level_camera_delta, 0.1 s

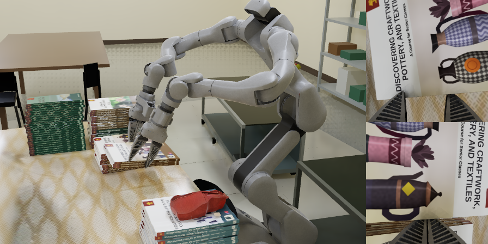R -227 750 1778, -31 93 -18, -86 -36 -37, 0. L -174 731 1556, -46 89 -2, 88 46 16, 62. Camera 893, 0 34 94, 100 0 0

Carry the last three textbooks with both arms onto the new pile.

R489489538498498498500 L475481565502505501499
